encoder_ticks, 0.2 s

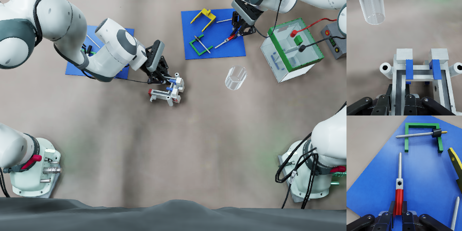R joints -3 41 21 -106 16 134 -125, 550 -277 20, -25 37 -89, 82 58 1, 14. L joints -26 32 -25 -125 -76 152 130, 314 17 46, -27 -65 -71, -95 30 8, 21. Camera -172 1 1146, 29 0 -96, 1 -100 1
2017,2511,2282,844,2235,3572,623,14,1758,2408,1763,631,1184,3773,3532,21

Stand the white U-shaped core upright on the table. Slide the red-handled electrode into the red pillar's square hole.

2017,2511,2282,844,2235,3573,623,0,1736,2370,1769,609,1195,3776,3345,0
